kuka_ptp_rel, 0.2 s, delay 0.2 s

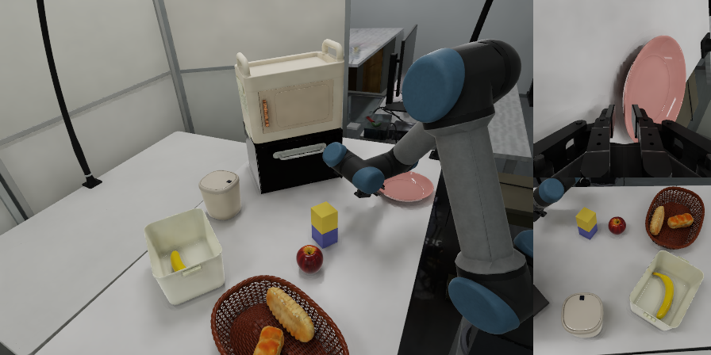R joints -212 -63 118 -147 -133 -3, 429 -308 57, -34 -59 -73, -37 -63 68, 20. Camera 170 690 758, 51 -68 -53, -83 -55 -10

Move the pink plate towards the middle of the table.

PTP_REL {A1 -0.39, A2 0.58, A3 0.20, A4 -1.15, A5 0.02, A6 -0.54}
GRIP(20.3)
